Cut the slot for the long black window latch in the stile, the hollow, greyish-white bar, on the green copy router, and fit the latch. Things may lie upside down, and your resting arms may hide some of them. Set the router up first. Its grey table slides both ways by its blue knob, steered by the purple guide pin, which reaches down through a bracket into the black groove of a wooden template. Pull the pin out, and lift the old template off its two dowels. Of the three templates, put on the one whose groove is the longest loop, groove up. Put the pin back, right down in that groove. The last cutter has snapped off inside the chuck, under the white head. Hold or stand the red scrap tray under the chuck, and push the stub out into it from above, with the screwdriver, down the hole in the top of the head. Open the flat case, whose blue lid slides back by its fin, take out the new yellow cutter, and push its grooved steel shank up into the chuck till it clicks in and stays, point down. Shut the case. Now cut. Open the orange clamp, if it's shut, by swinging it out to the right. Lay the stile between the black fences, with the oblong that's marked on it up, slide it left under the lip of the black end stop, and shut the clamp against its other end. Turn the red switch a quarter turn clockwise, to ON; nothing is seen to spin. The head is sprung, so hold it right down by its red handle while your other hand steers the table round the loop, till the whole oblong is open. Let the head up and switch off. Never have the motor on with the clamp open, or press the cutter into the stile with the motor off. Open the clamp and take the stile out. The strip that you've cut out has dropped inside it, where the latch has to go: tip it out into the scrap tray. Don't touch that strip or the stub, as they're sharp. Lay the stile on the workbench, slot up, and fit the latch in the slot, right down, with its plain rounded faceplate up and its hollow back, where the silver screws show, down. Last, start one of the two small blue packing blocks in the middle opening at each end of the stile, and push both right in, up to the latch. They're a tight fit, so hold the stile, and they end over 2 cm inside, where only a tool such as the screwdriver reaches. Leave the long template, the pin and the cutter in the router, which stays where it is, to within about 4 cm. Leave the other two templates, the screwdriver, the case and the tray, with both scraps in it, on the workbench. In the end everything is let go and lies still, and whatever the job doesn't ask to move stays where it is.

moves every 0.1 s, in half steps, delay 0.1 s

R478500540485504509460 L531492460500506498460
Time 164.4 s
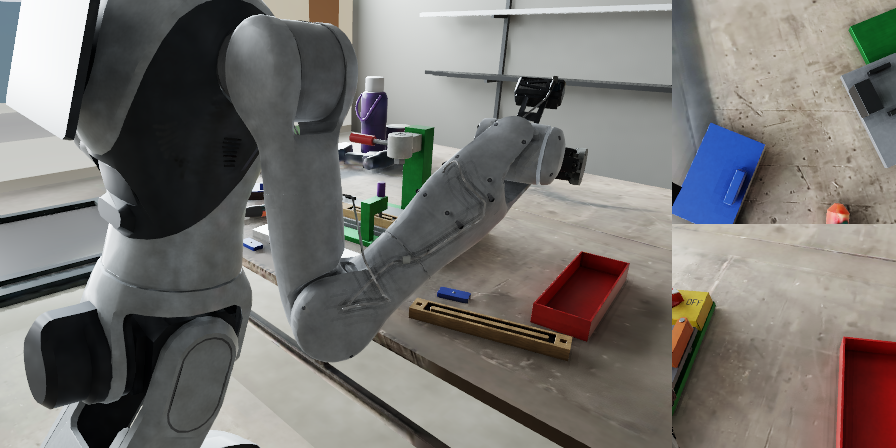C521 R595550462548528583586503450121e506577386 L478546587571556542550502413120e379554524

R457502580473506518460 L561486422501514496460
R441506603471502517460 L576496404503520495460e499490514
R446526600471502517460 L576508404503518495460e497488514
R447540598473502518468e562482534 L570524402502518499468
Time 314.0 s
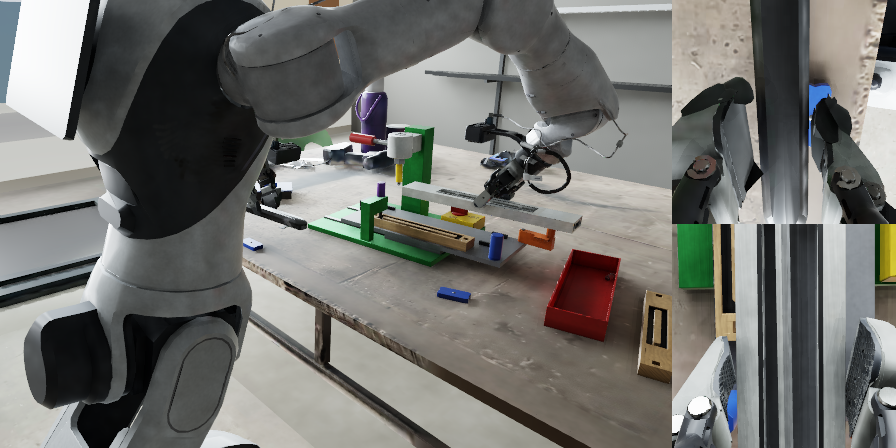C521 R579579488451578539565503576060e557486424 L470589506536589473435504424028e386490553

R513476458497516497490 L471490557
R515476458498518500490 L472488555500496498490e414546456
R520478437498534500490 L487492534e446534470
R525482416494548499490e475428452 L501496513
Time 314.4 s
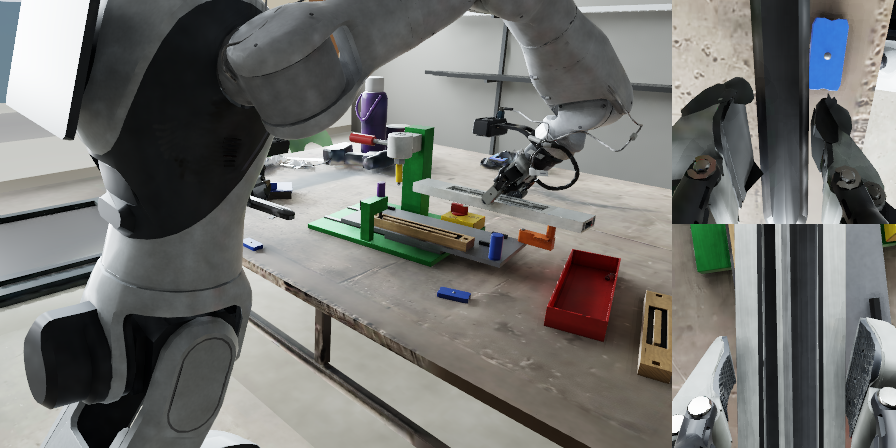C521 R581575479458580543575504566060e555476419 L464587516536590474436504423028e371496546

R526484397492556498490e469426451
R527486393492558498490
R525492391492558500490
R527500391492560498490
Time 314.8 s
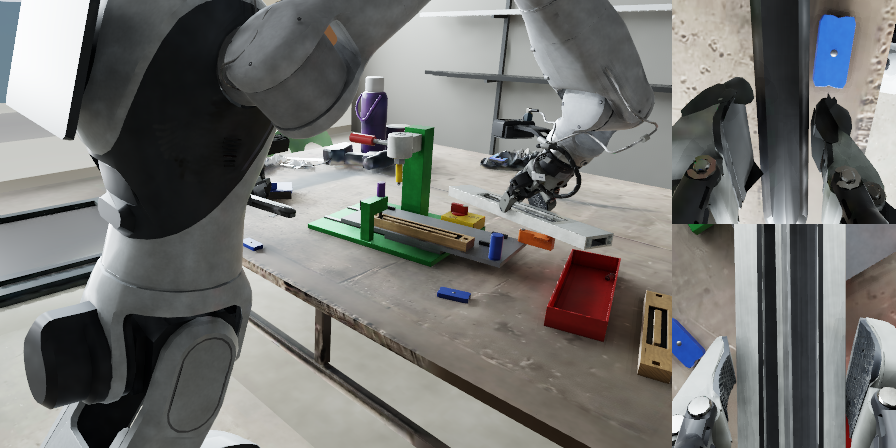C521 R586573460478583552595506531060e549463410 L464587517537589475437504422028e369497545

R528508389492560498490
R526514389492558498490e483476461
R528522389492558498490e489484462
R525526393494560499490
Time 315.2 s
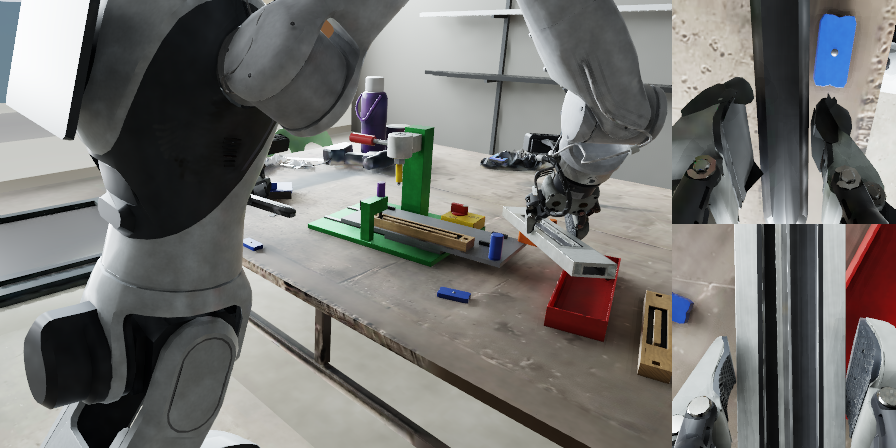C521 R591576438503586551599505487060e545457404 L464587517537589475437504423028e369497545

R526530389492560500490
R524530388492560500490
R515516434496534499490
R501506478498508500490
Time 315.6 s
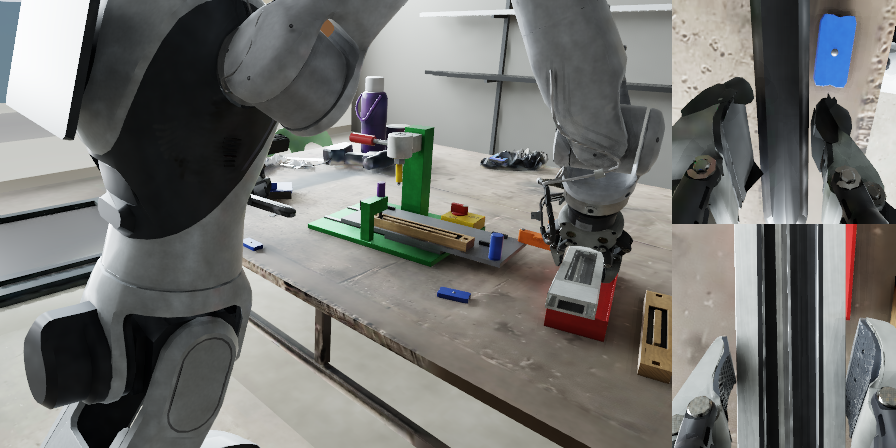C521 R597583417523588541585503447060e545456400 L464587517537589475437504423028e369497545

hold
R504498501
R504498501
R504498501
R504498501
R504496501
R508482508488500507490
R515466516476500515490
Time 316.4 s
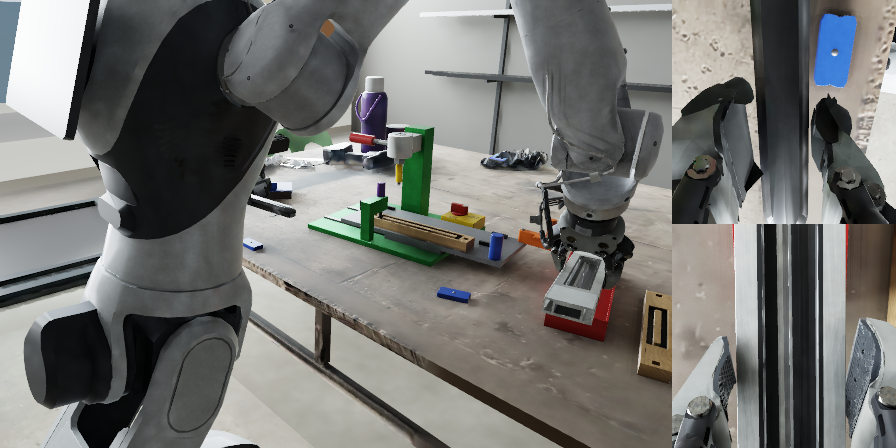C521 R596582417522589539585503447060e544456402 L464587517537589475437504423028e369497545

R522456526474496514490
R521458524472496514490
R521458522472498514490
R521458524472498514490
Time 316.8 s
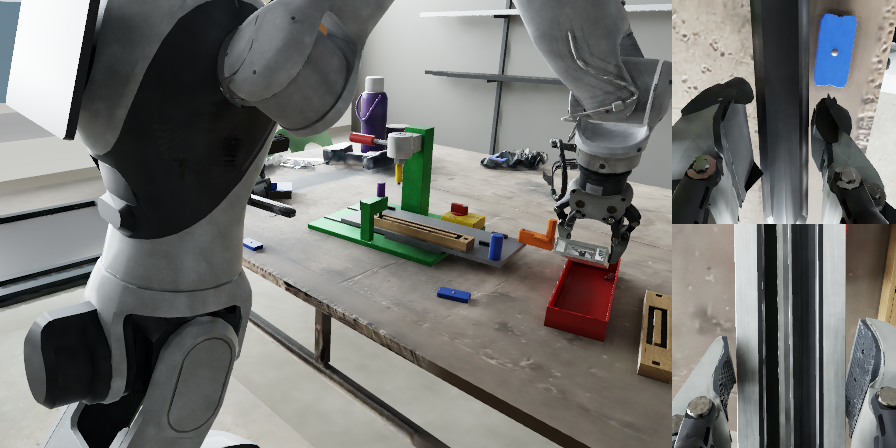C521 R598575420510597521584503446060e540454414 L464587517537589475437504423028e369497545

R521458524472498514490e496506524
R519460523471498516490e506510508
R516474518488498507490
R512490509
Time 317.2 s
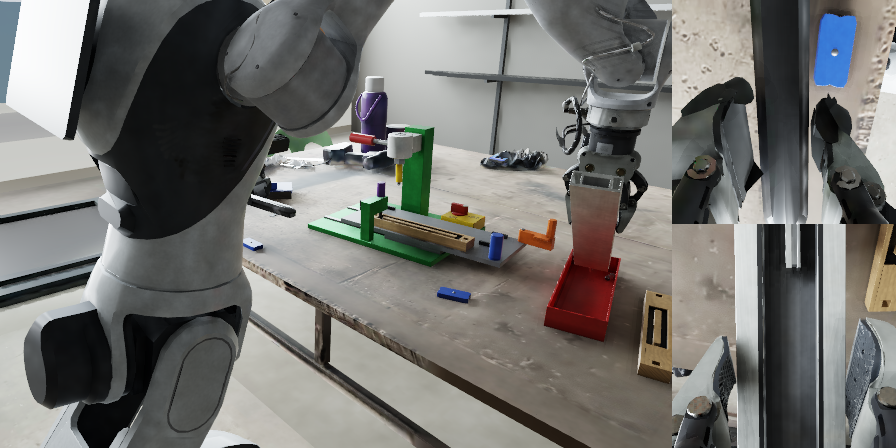C521 R602566425499600502584502447060e539455420 L464587517537589475437504423028e369497545

R500500498
hold
R490486481
R482474465
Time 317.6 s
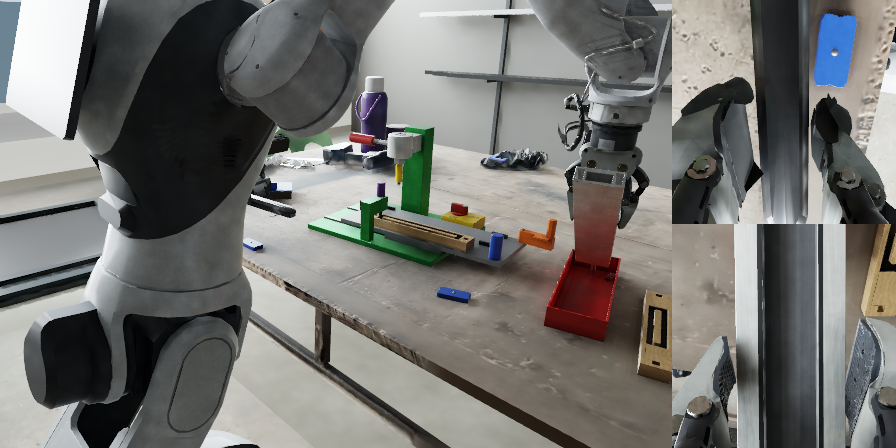C521 R601566424498600502585502447060e538454418 L464587517537589475437504423028e369497545

R480468458
R479466460e478466447
R479466460e478466439
R478466466
